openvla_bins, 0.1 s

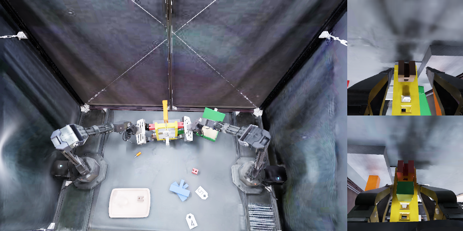R 13 111 1250, -64 38 66, 9 90 -43, 42. L -132 123 1259, 52 35 78, -9 -89 46, 49. Camera 1236, 0 -45 -89

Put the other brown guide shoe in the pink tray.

128 128 128 128 128 128 0 130 129 130 128 128 128 212
